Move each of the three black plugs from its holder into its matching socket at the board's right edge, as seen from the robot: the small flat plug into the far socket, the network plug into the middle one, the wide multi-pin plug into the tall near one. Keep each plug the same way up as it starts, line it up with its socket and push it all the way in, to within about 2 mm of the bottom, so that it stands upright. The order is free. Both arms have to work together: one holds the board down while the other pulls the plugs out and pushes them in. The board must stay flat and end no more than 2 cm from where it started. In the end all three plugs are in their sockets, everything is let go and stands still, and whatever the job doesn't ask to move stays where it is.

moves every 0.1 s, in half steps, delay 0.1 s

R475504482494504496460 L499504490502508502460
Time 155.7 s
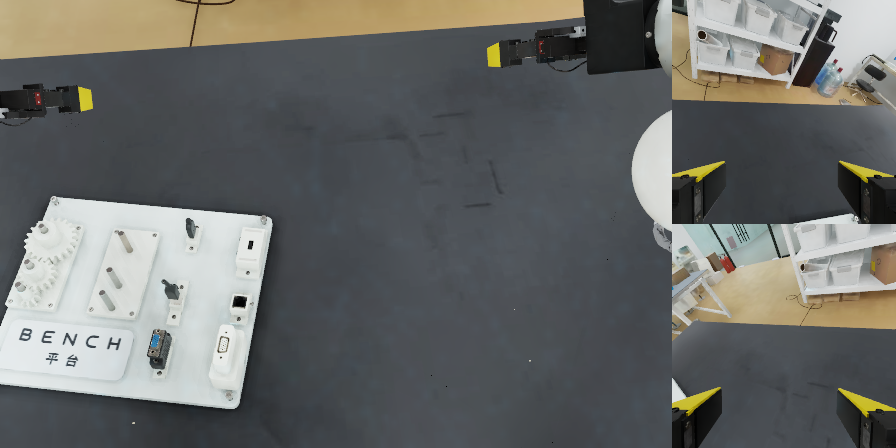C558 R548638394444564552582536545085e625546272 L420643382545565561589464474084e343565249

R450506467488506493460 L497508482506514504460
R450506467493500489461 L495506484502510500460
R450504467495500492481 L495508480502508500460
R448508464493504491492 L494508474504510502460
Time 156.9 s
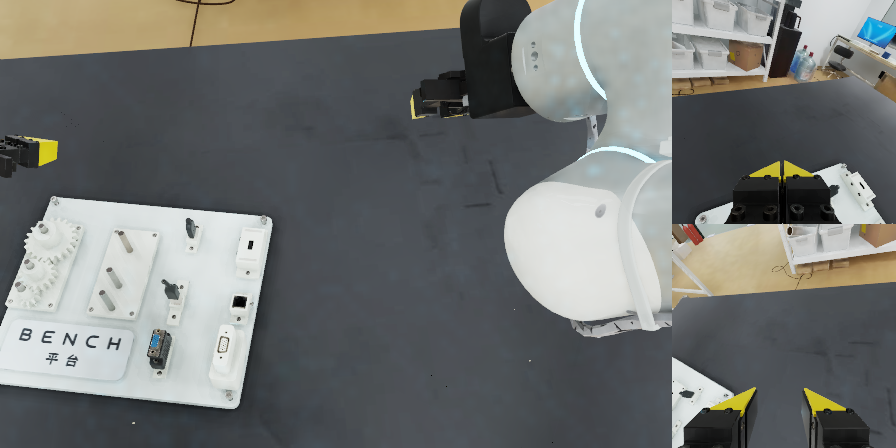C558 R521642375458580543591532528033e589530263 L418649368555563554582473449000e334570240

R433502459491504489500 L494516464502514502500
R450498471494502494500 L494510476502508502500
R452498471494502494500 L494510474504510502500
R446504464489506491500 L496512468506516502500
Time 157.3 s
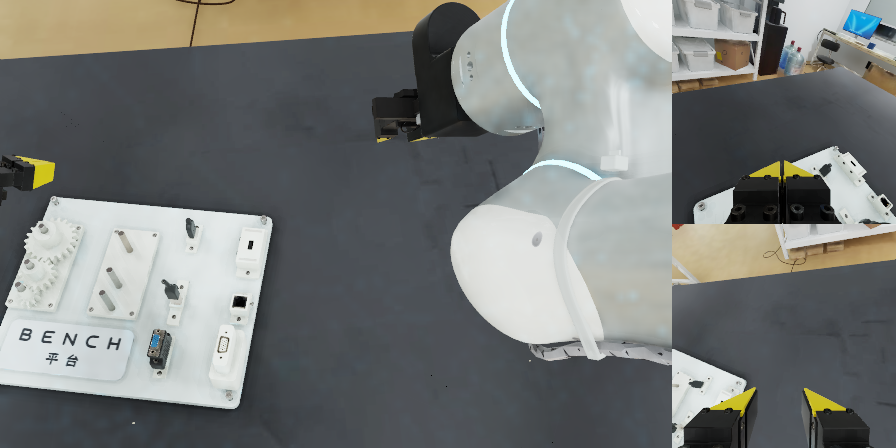C558 R511643368463584539593530523033e580528259 L418651363558563551578476442000e332571236

R431502459489506489500 L492516463504516502500
R444496472494502494500 L494512476502510502500
R446498470494502494500 L494512476502510502500
R444506464491506491500 L496514470506514504500
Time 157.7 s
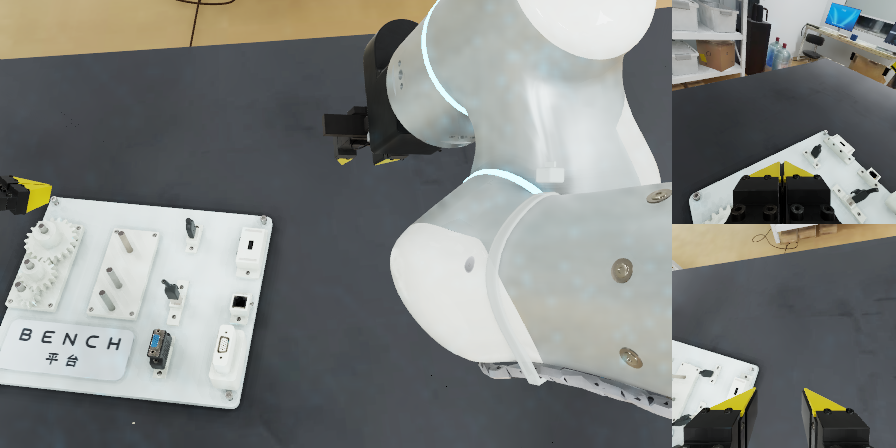C558 R501644361471590533595526514033e570527254 L417654356562563546571480432000e330572232

R429504457491504489500 L492516465506516504500
R444498470494502494500 L496512474502512502500
R446500472492502493500 L494512478502510502500
R444508466488506493500 L494516472504514504500
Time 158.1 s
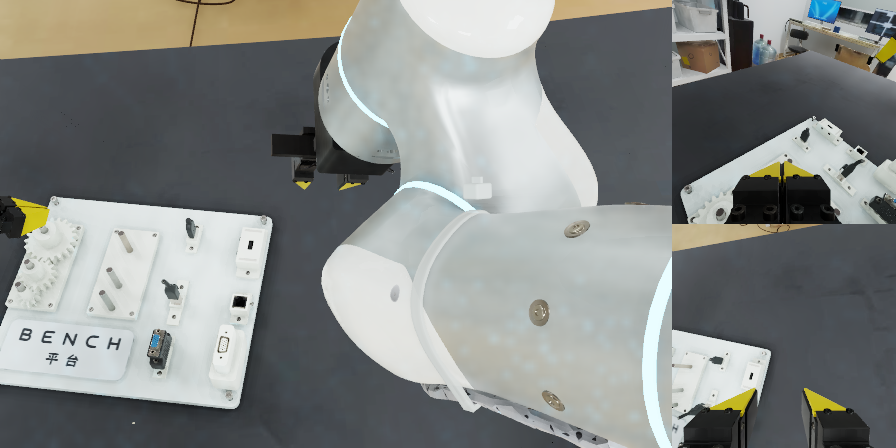C558 R492646354478594527597521508033e562528251 L417657351565563542564484425000e329572229

R429506459488504493500 L492520465504516504500
R444502470494502494500 L494512476504510502500
R444502472494502494500 L494512478504508502500
R442512464490504493500 L496516470504514504500
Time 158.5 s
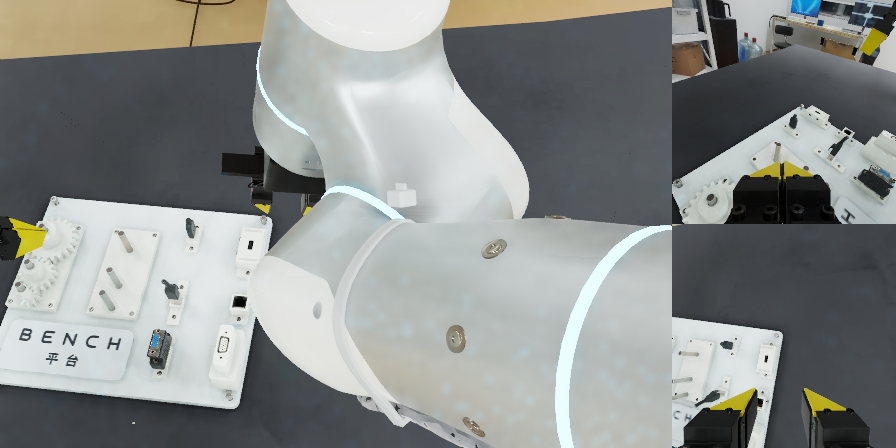C558 R482647348483596522598517504033e557529249 L416660346567563538558488419000e328572227

R429512459488504493500 L494522466504516504500
R446508470492502495500 L494516478502508502500
R446508472494502496500 L496516478502508502500
R444516464490506493500 L496518472504514504500
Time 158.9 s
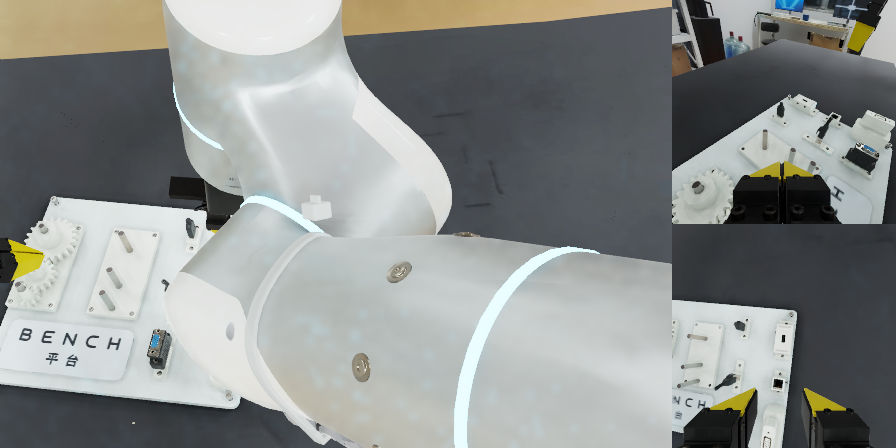C558 R472650341488598516599513499033e550531249 L415663341569564534550491414000e328571225

R433518459490504493500 L494522468504514504500
R446512472494500496500 L494516478502508502500
R450514473494502496500 L495514480502508502500
R450520469492504495500 L497514482504510502500
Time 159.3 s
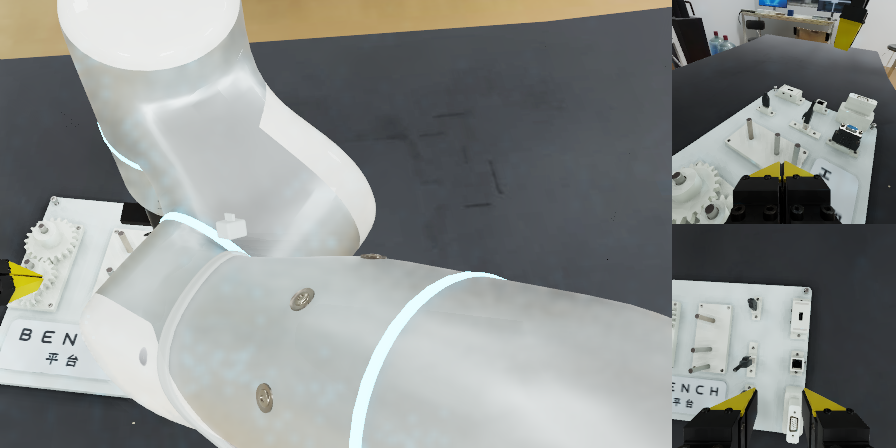C558 R462653334493599510600507494033e543534249 L415666335571564529542495409000e328571223

R446520468492502495500 L497514482502508502500
R454516473494502498500 L497514484502508502500
R467510484496502498500 L497510488502506502500
R475510484496502498500 L497508492500504502500
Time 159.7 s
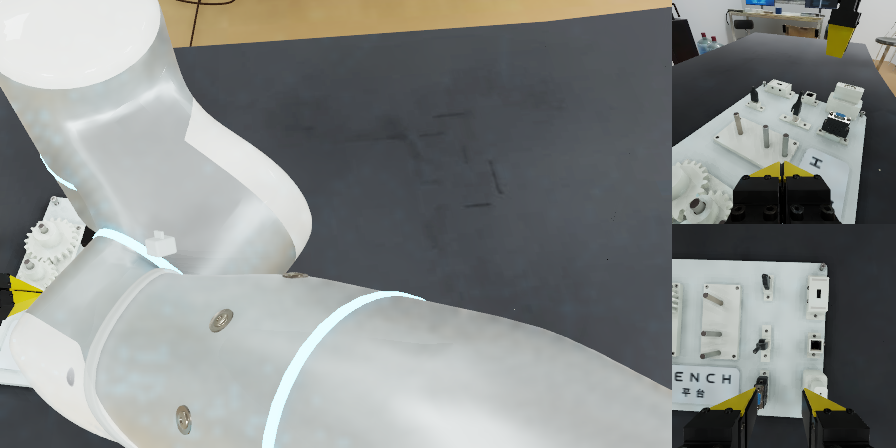C558 R454656329496600505600504492033e538537250 L415669332571565527537497407000e328571222

R477510486494502498500 L497506492502506502500
R481510487494502498500 L494506496502506502500
R482506493 L494506498
R484506493498502498500 L496504498502502502500
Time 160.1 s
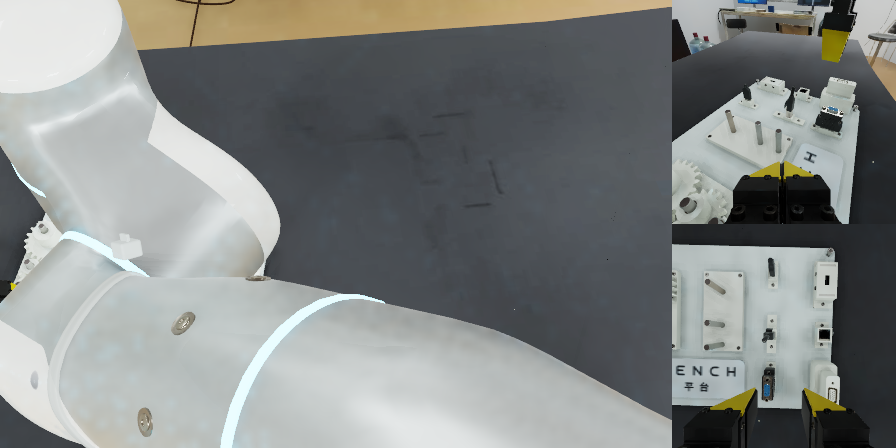C558 R451658327498600503599502490033e536539250 L415670331572565524534498406000e328571222

R489506491 L498504496502504502500
R486506493496500498500 L498504496
R488504493 L496504498500504500500
R486504495498502500500 L496504498
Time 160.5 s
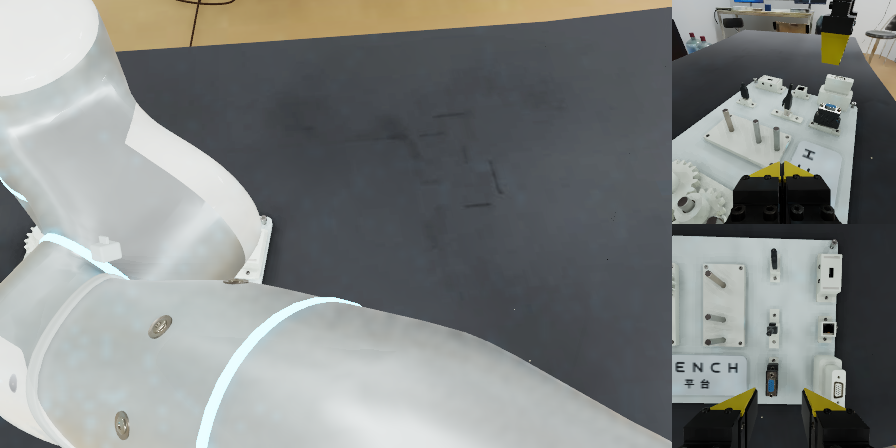C558 R449659326500600501599500489033e534540251 L415670330572566523531499405000e328571222

R492504495 L496504500
R496504496 L498504500
hold
hold
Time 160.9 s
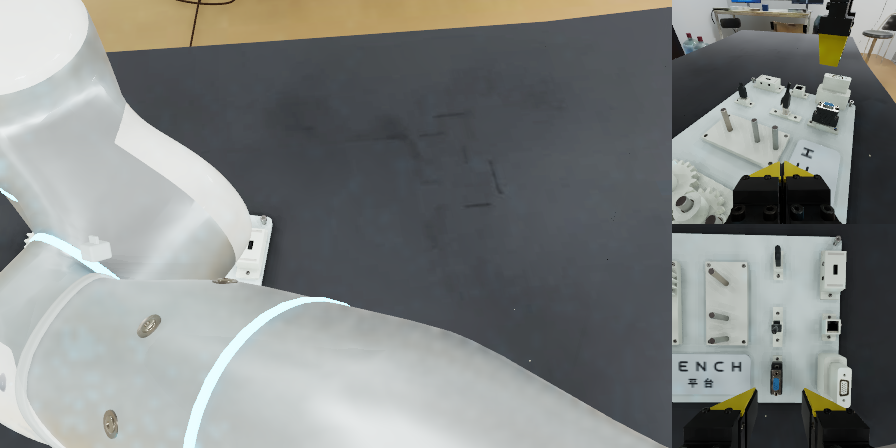C558 R448659325500600500599500489033e533541251 L414671330572566523530499405000e327573223

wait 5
R496526496 L520520495
R495552490 L541540493502502500500
R499570486 L545546489
R505568488 L533538490
R503556492 L518528495
